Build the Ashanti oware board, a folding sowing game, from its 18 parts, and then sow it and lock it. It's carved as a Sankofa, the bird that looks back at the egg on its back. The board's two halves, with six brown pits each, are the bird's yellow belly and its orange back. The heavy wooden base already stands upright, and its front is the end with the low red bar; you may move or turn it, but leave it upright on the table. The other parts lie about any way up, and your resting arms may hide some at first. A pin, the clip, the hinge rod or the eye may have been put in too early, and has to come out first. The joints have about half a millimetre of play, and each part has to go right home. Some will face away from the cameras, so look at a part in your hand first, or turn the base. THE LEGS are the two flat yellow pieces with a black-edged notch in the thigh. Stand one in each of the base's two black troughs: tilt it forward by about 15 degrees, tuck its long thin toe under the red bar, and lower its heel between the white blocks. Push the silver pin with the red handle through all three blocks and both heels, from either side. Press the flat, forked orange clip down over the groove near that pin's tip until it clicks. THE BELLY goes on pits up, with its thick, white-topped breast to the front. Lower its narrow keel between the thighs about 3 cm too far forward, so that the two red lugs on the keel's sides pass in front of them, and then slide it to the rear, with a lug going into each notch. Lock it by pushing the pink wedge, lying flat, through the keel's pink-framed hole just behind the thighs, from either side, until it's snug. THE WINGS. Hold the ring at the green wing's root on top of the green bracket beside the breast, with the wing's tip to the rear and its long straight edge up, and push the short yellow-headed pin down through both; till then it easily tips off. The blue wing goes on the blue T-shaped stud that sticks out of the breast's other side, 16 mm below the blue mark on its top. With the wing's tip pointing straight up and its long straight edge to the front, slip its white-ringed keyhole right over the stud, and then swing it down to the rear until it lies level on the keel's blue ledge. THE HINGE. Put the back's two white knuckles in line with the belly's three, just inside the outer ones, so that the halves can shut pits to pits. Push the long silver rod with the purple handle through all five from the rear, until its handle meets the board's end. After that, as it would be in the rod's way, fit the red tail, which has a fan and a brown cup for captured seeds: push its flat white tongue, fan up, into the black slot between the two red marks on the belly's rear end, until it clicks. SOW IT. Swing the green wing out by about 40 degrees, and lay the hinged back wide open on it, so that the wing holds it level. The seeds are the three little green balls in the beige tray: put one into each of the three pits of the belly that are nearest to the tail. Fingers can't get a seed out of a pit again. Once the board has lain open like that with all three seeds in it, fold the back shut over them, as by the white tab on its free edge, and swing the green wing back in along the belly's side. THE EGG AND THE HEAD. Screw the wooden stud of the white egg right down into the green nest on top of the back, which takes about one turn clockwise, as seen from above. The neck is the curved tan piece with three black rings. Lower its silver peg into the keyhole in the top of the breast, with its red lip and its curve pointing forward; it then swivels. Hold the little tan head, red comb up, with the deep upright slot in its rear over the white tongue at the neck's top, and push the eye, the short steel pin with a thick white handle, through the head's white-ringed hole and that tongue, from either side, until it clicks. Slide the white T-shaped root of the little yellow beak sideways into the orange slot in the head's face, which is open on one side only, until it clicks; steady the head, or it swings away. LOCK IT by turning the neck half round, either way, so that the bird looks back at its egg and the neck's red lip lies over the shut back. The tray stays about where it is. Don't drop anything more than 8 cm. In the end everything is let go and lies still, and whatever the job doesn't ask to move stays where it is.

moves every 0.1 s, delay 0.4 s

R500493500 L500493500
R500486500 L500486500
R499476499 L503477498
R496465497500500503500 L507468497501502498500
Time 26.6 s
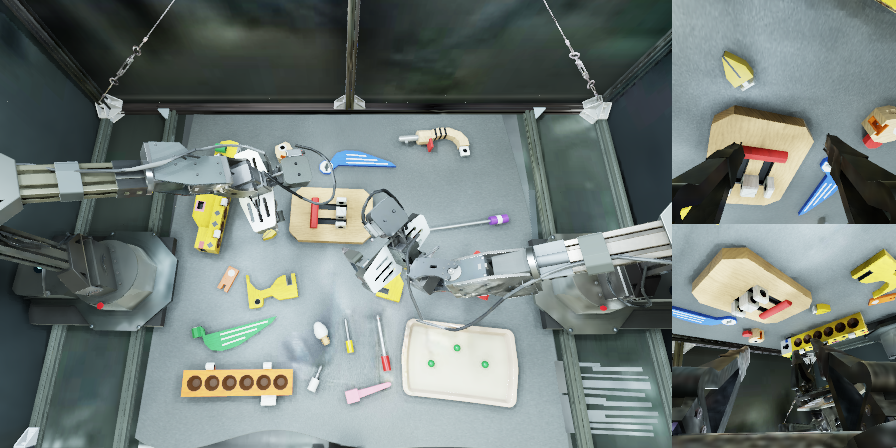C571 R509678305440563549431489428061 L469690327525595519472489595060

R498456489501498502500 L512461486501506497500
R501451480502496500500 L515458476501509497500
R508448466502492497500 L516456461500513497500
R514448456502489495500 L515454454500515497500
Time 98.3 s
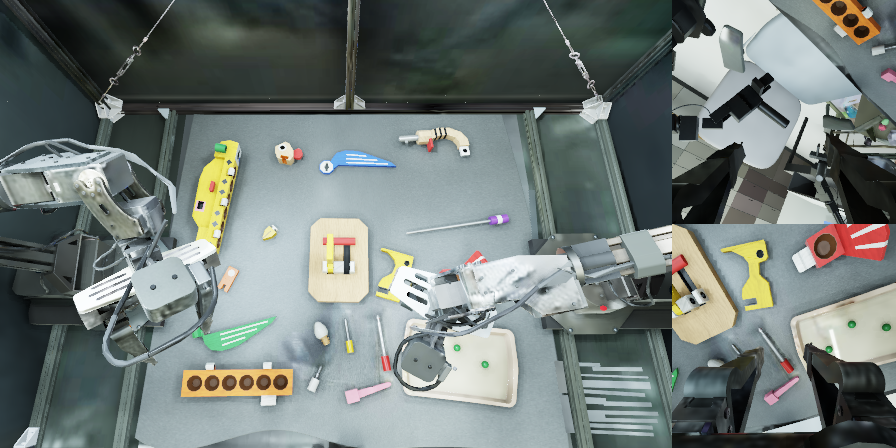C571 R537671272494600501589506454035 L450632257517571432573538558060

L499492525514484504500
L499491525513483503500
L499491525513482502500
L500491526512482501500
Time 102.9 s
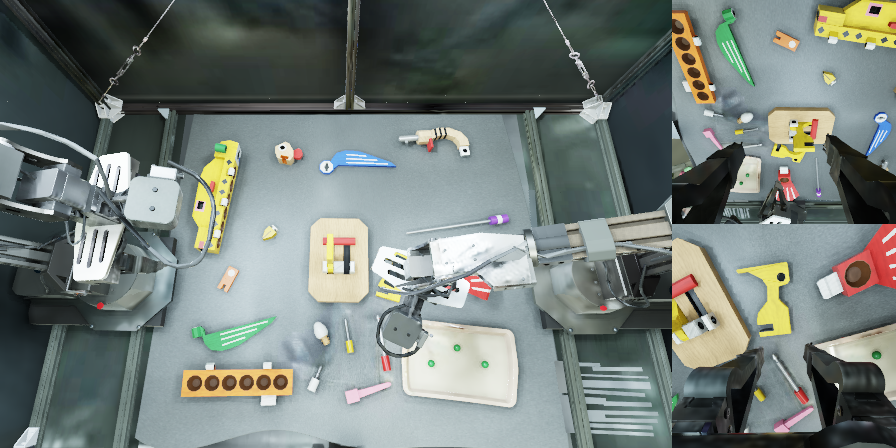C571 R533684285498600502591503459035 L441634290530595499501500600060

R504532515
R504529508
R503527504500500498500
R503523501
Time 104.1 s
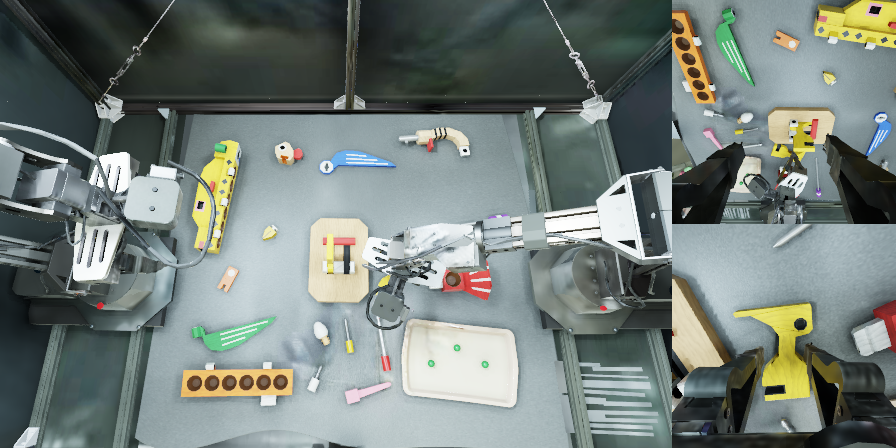C571 R532706295501600502592500460035 L441634290530595499501500600060

R504510501
R505510500
R504508500
R504506501
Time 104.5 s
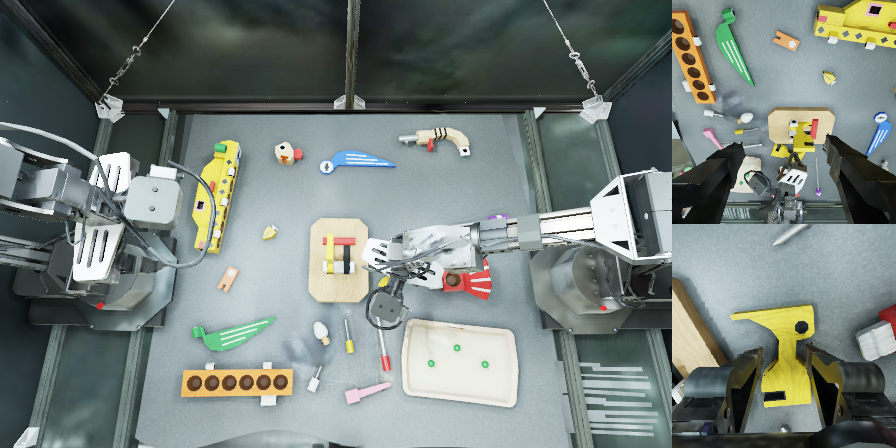C571 R532708295501600502592500460035 L441634290530595499501500600060

R504505501
R504504500
R504504500
R504504501
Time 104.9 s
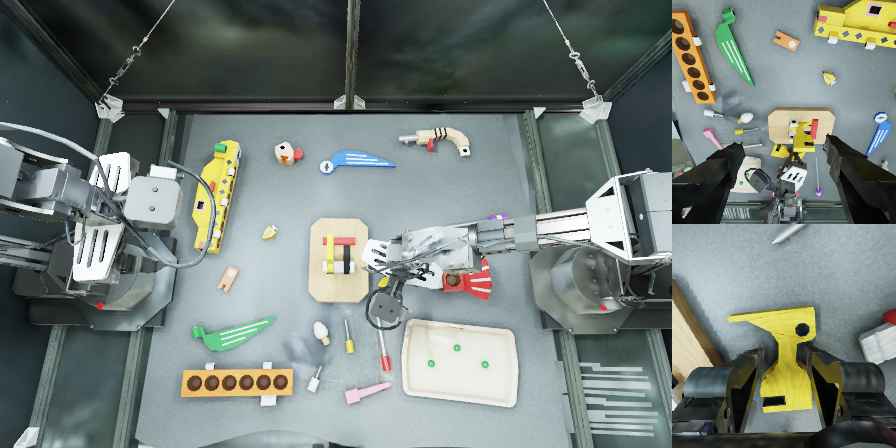C571 R532710295501600502592500460035 L441634290530595499501500600060

R503504500
R503503500
R504504499
R504504500
R503503499
R504504500
R504504500
R504501500
R503497500
R503498500
R502498500
R500498500
R500498500
R500498500
R500498500
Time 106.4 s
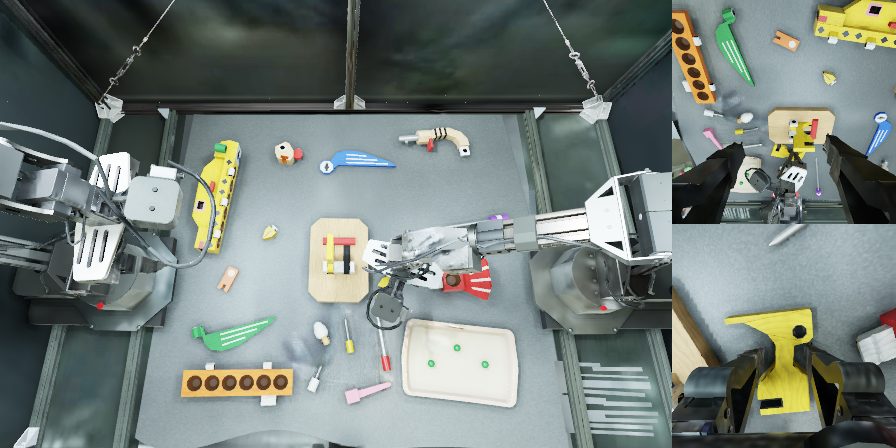C571 R533710295502600503592499460035 L441634290530595499501500600060

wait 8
R500500500500500500466
R500500500500500500466
R500500500500500500480
R500500500500500500486
R500500500500500500486
R500500500500500500486
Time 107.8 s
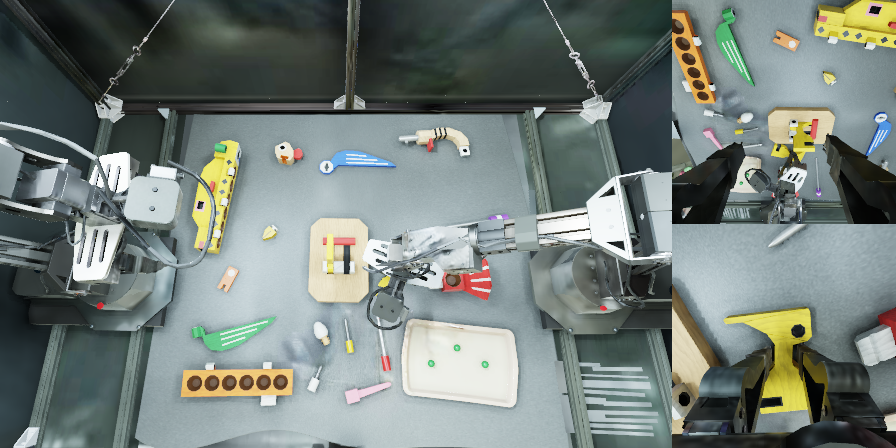C571 R533709295502600503592499460015 L441634290530595499501500600060

R500495500
R500491500
R499487500
R498484500
R497483500
R495482500
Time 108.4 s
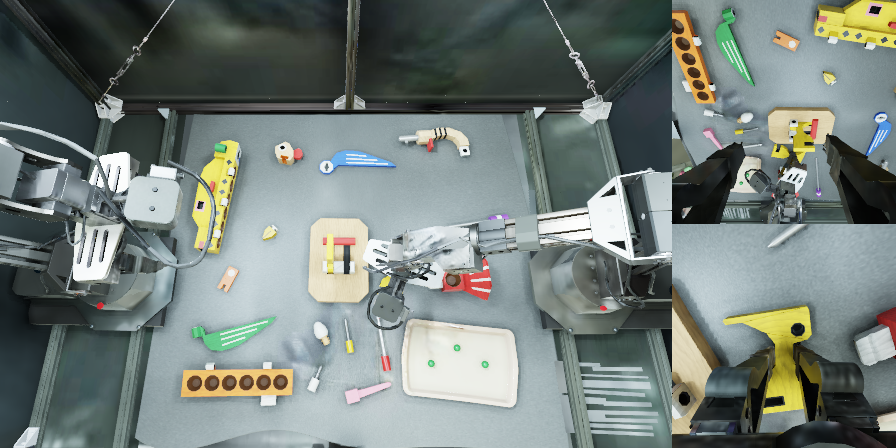C571 R533708295502600503592499460015 L441634290530595499501500600060

R494487500
R494492500
R495496500
R495496500
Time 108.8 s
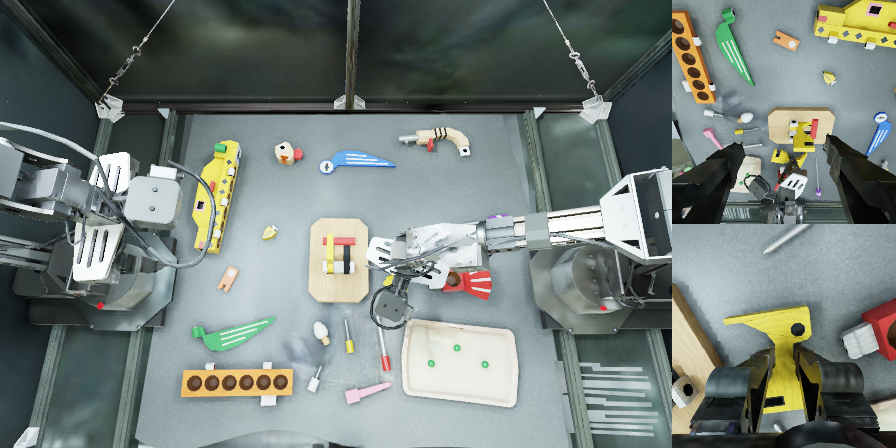C571 R534704295503600503592498460015 L441634290530595499501500600060

R495496500
R495497500
R495497500
R497499500
hold
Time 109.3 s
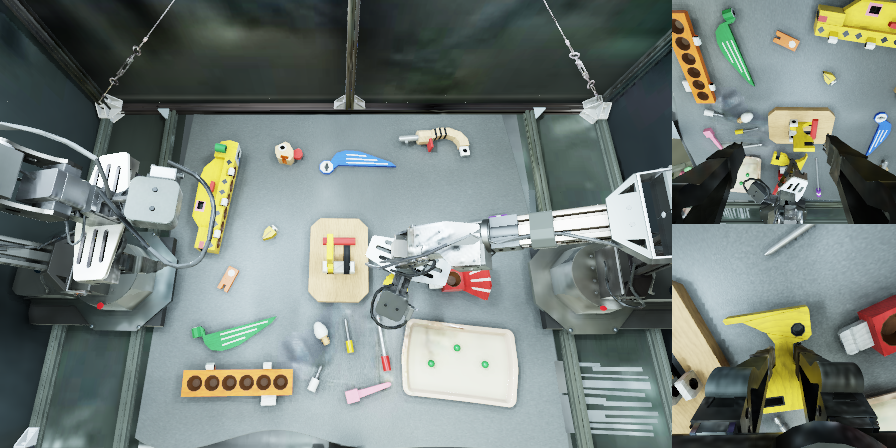C571 R534703295503600503592498460015 L441634290530595499501500600060

hold
hold
R498494500 L500496498499502500500
R497488501 L500493496498504501500
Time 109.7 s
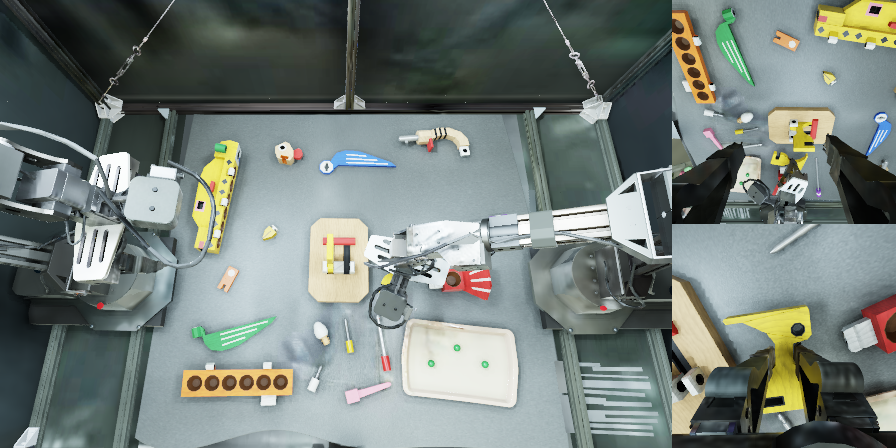C571 R533702295502600503592499460015 L441634290530595499501500600060

R494477502500502501490 L501495491495508502500
R492470503499503502490 L502498489494510503500
R491464504498506503490 L504502487492512502500
R490461506497508504490 L506504486491513502500
R491466505497507504490 L505504488493511501500
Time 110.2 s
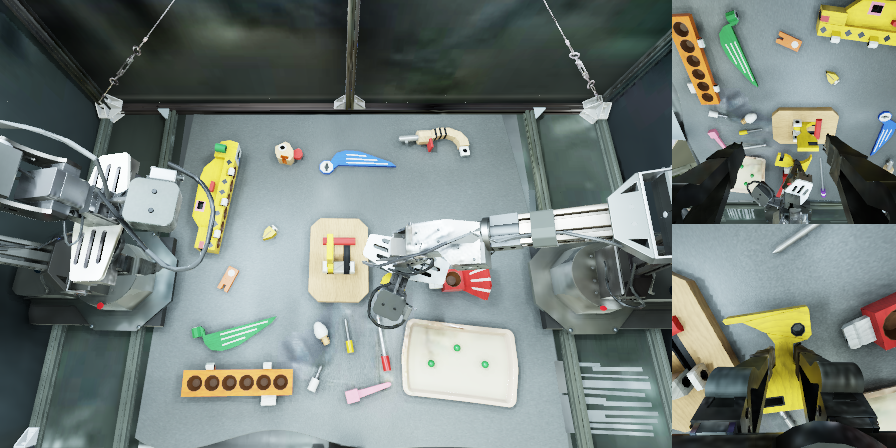C571 R532697295502600502592500460015 L441633288528596494507504600060

R492466507495510506490 L506505488492511501500
R491464507494512508490 L506506486491512500500
R491465508494512508490 L506508487491511500500
R489464510493513509490 L508509485489512499500
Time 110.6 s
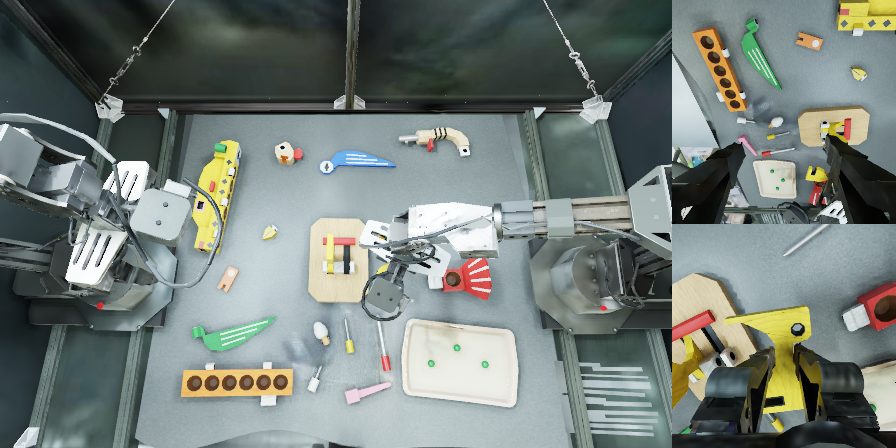C571 R529686297498600500589502454015 L443634284525595483520512597060

R489464511492515510490 L510509483486514498500
R492474508494512508490 L507507488489510498500
R492475510493512509490 L508506488488509497500
R490472511492514511490 L511506485486511495500
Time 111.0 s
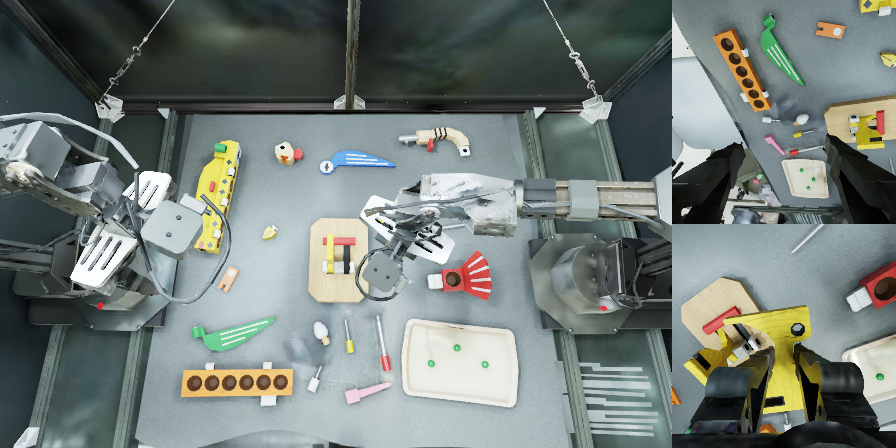C571 R525672300487599492581506441015 L446636278522592468537523590060

R487467514490516513490 L515505484484512492500
R487468517490517514490 L517503485483511490500
R487471518490517514490 L519502487482509488500
R486471517490517515490 L519500488482508487500
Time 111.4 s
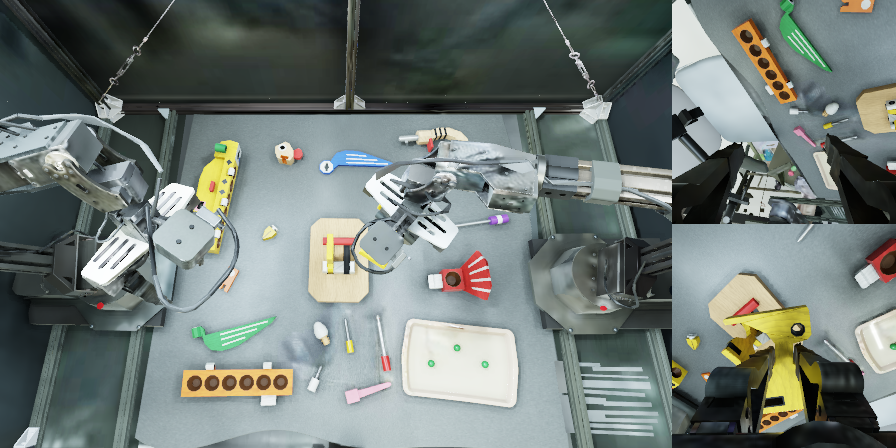C571 R523665303476596487572509431015 L449638275521586454549531581060

R486472518489516515490 L521498492482505486500
R487474519489516515490 L522496494482503485500
R488477521489517515490 L524494498483501484500
R488479523490517515490 L525493501484499483500
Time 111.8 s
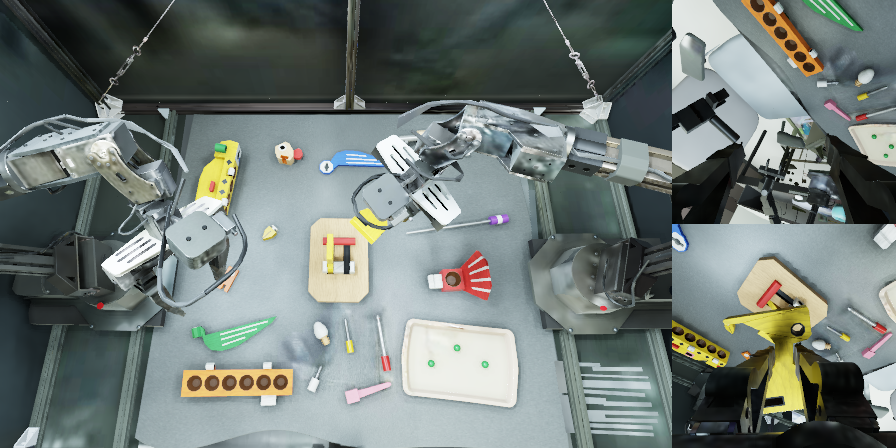C571 R520654310458589483555511417015 L455639270525573436564537567060

R490485524490517514490 L526492505485497481500
R490489524489517514490 L526492509485495481500
R491495525489517513490 L526491514487492481500
R492500527490517513490 L526491518488490481500
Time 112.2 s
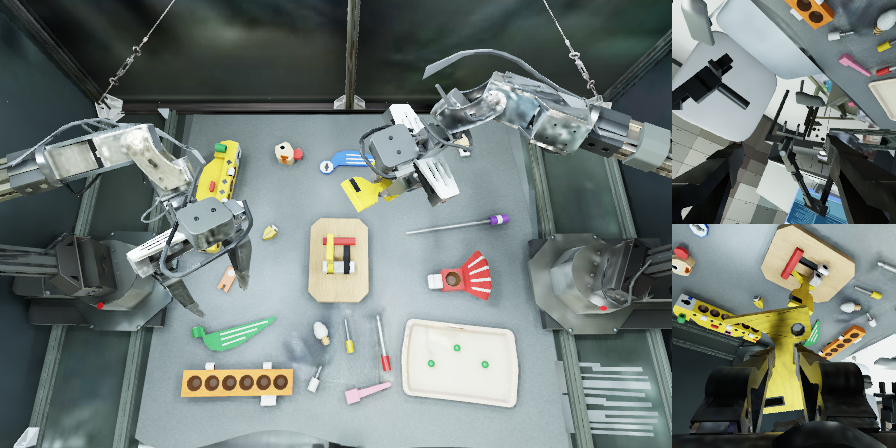C571 R515645317439578484538510408015 L464638270535554423574535558060

R494510526492516511490 L525491522490488482500
R496517525493515509490 L525492525490487482500
R498526520495512506490 L523493529492486483500
R499533516495511503490 L522494532493484483500
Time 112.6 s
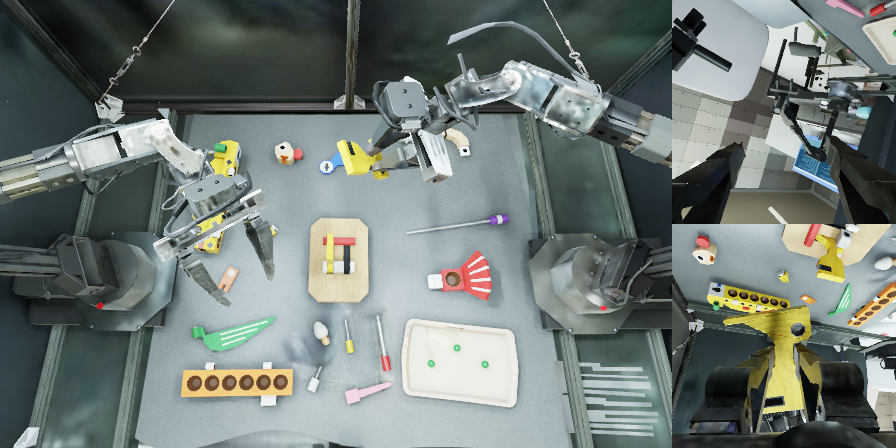C571 R512641326425565489518504402015 L473635274551533420577525559060

R500534511496508501490 L520496536494483484500
R501534507497506499490 L519497538495482485500
R501528503498504498490 L516499541496481487500
R501523502498503498490 L514500542497480488500
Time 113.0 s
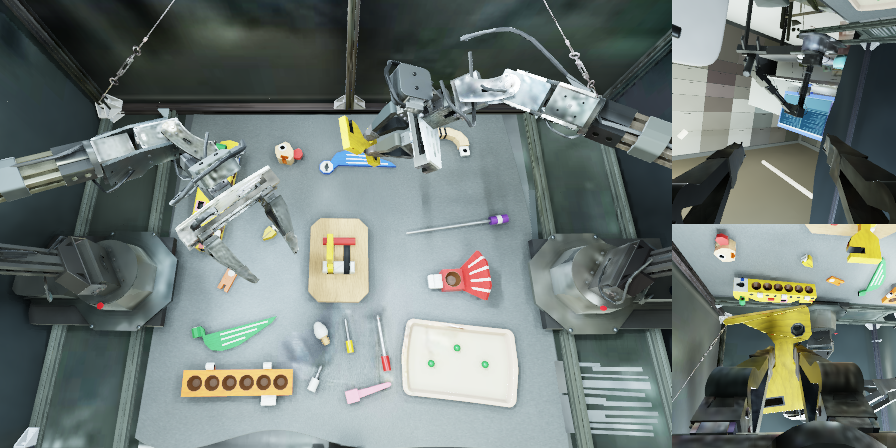C571 R511648335417556499502500400015 L483634285570512430569512571060

R500517500498502498490 L508501530498486492500
R500514498497501498490 L506502530498486493500
R500511498 L506504534499484493500
R500511497 L504503530499486494500
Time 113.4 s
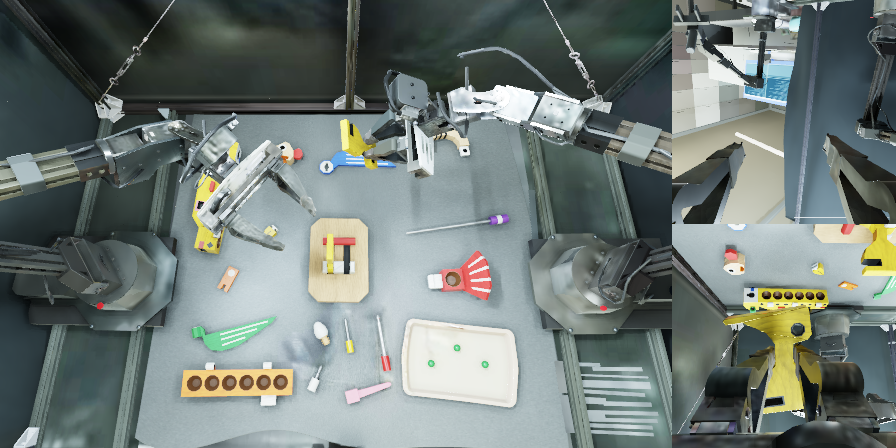C571 R512653336417556502497500400015 L489634297583500445555505583060

R500510498 L503503532500485494500
R500510498 L502506536501483495500
R500508498 L501505532500485496500
R499505498 L500507533500485496500
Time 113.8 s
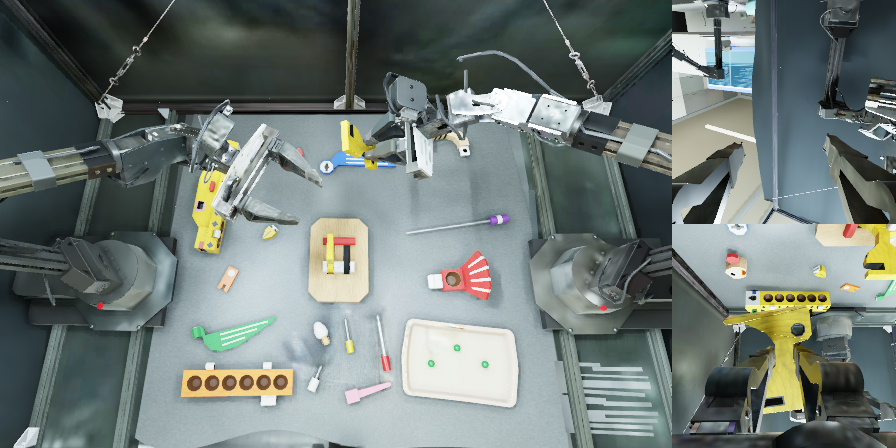C571 R512654337418557502497500400015 L492636309592494461539500592060

R499502498 L499509534501484497500
L498506527500488498500
L498506523500489498500
L498506521501489498500
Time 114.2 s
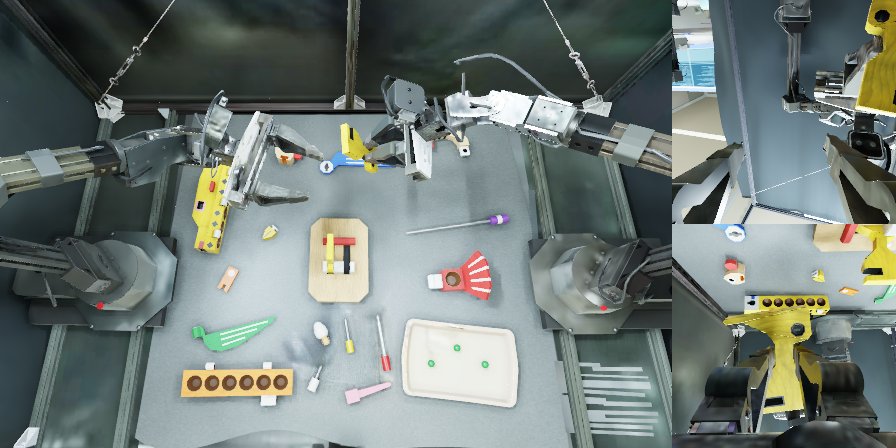C571 R512656336418558502497498400015 L493638318596491475525497597060

L498506521501490499500
L498505518500492499500
L498504515500493499500
L498503512500494499500
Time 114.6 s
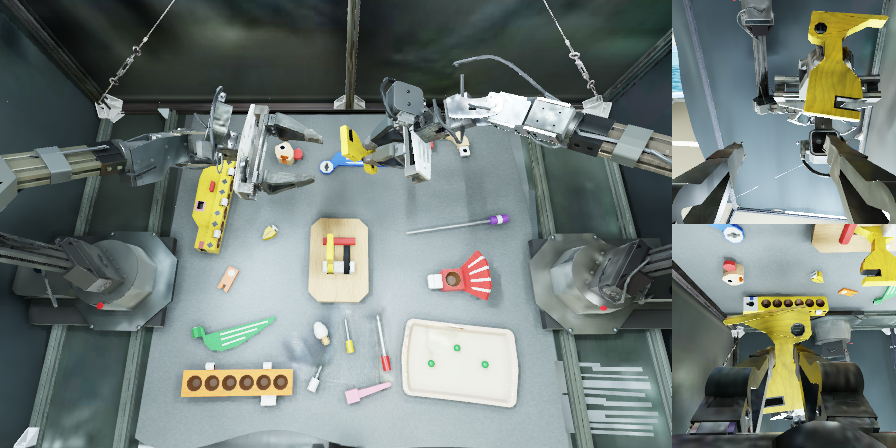C571 R512657336418558502497498400015 L494642328599490490510495599060

L498502510500495499500
L498500507500496499500
L500500505500496499500
L501500505500496499500
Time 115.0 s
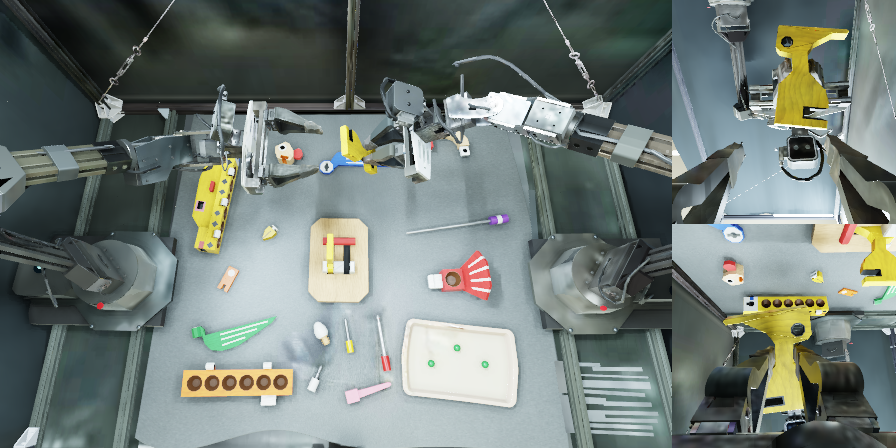C571 R512657336418558502497498400015 L494644332600491497503494600060

L503500504500497499500
L503498501
L501496500
L500494500
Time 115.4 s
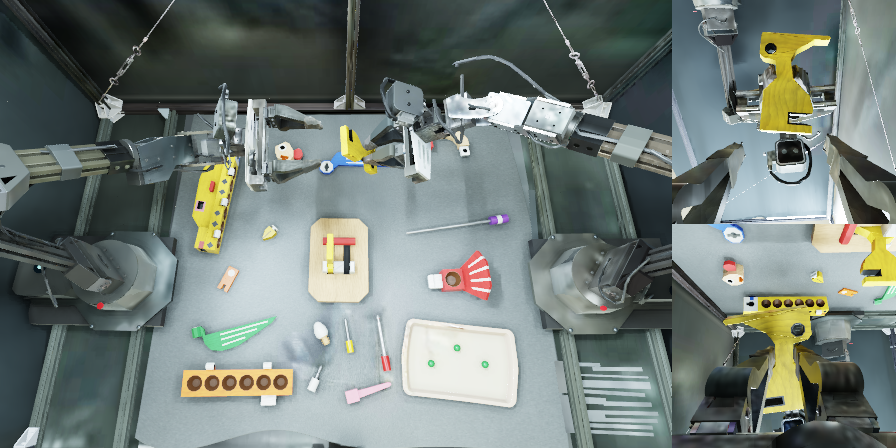C571 R512657336418558502497498400015 L495646336600492502497495600060

L500493500
L500492499
L500492499
L500493499
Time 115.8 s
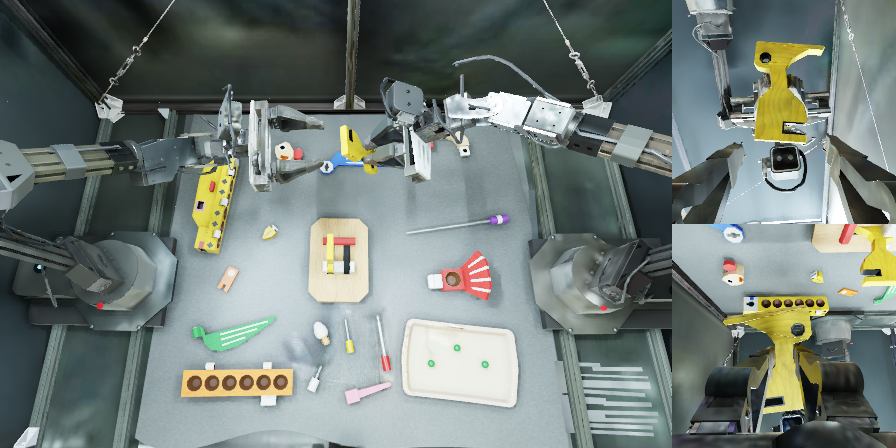C571 R512657336418558502497498400015 L495647336600493503497495600060

L500494499
L500495499
L499496499
L499497500
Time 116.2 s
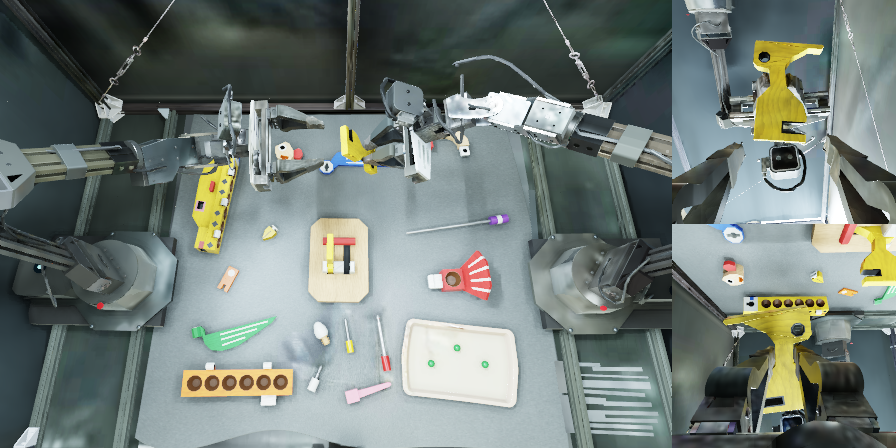C571 R512657336418558502497498400015 L495646336600492503497495600060

hold
hold
hold
L505499500501499501500
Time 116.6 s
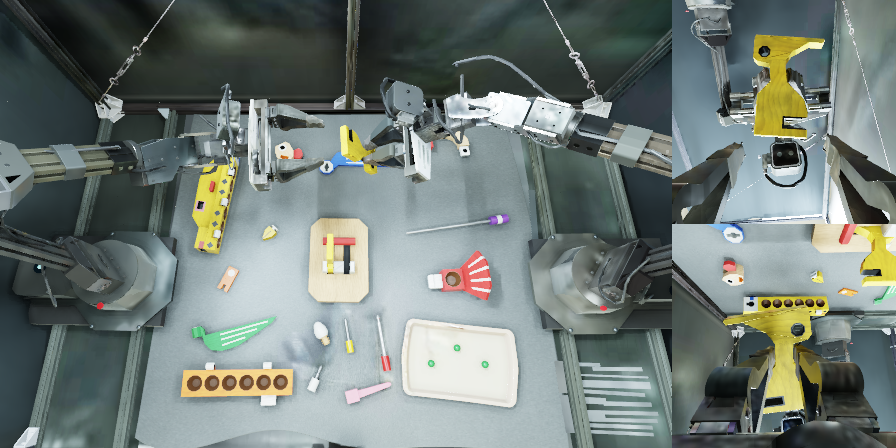C571 R512657336418558502497498400015 L495645336600491503497495600060

L509498499
L513498497502499501500
L514498498502498501500
L510500499
L508502501
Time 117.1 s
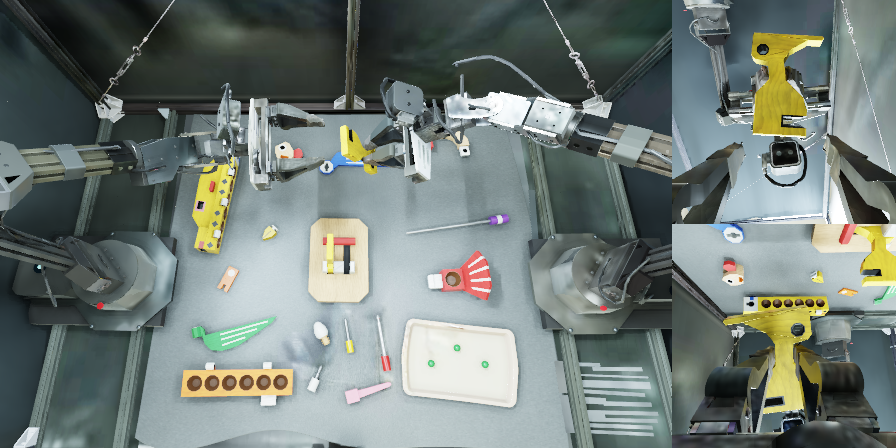C571 R512657336418558502497498400015 L497645336600491503496494600060

L508503501
L507505501
L507506501
L508505501
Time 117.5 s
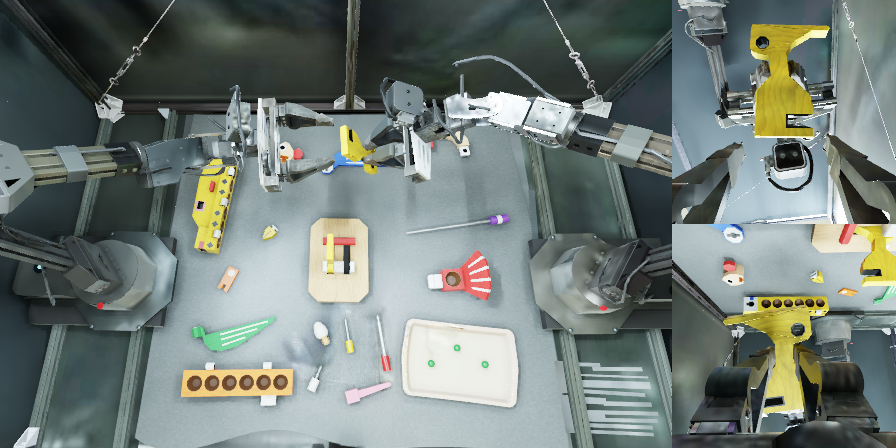C571 R512657336418558502497498400015 L500643335599491505495491599060

L507505500
L508505500
L509505500
L507505501
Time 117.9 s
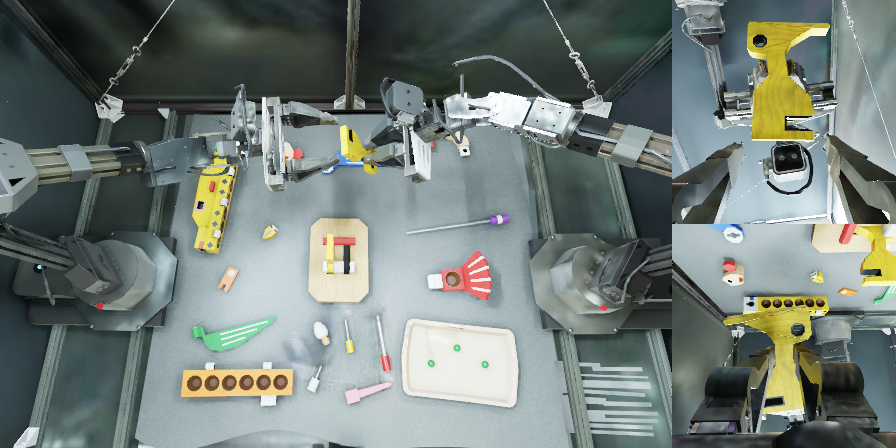C571 R512657336418558502497498400015 L502642335599490505494491599060

L504506501
L502505501
L502505500
L502505501
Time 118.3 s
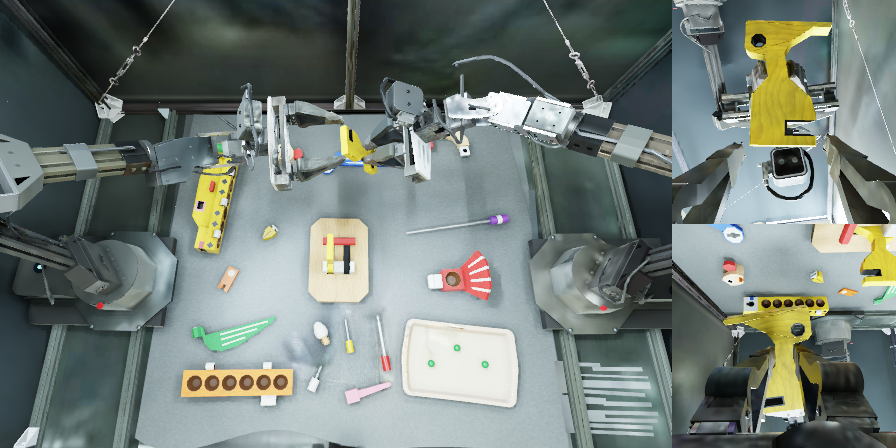C571 R512657336418558502497498400015 L504642335599491505494491599060

L502505500
L501504500
L501502500
hold
hold
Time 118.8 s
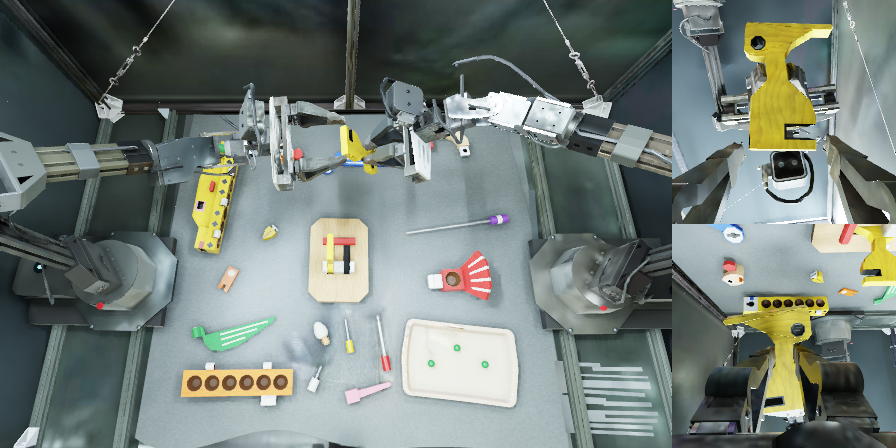C571 R512657336418558502497498400015 L505643336599491505494491599060

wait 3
L500500500499500500460
L500500500499500500460
L500500500500500500460
L500500501500500500460
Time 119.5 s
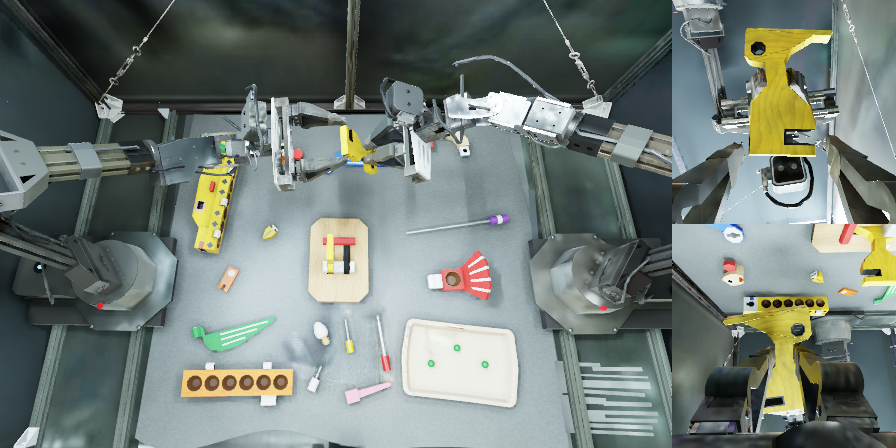C571 R512657336418558502497498400015 L505644336600492505494492599060

L500500500500500500460
hold
hold
hold
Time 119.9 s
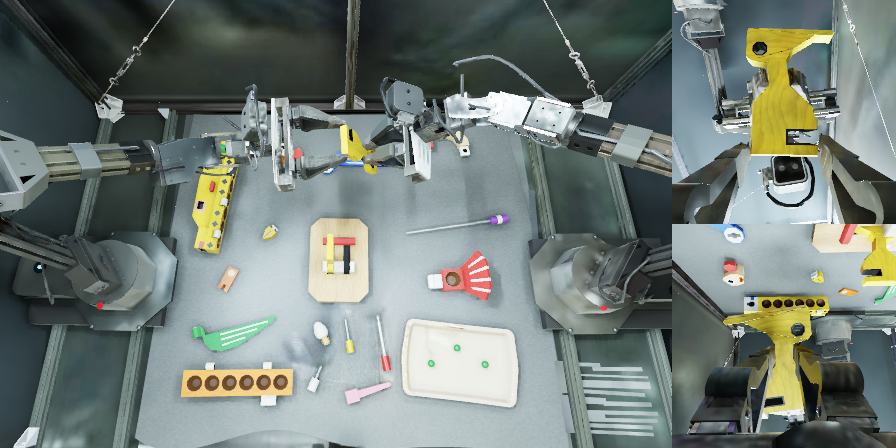C571 R512657336418558502496498400015 L505644335600492505494492599050

hold
R500500500501499500514
R500500500500500500512
R500499500500500500510
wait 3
R504496500
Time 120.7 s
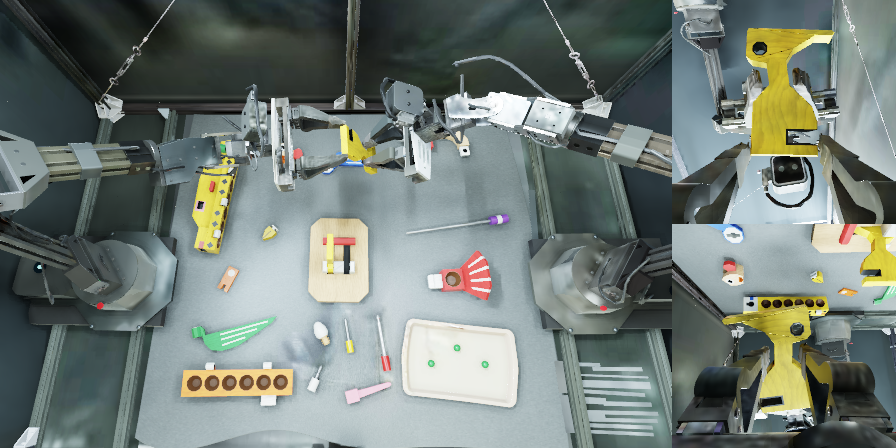C571 R512657336418558501497498400026 L505644336600492505494492599050

R509494501
R516488501
R521485502
R523485504
R522486503
R515493502
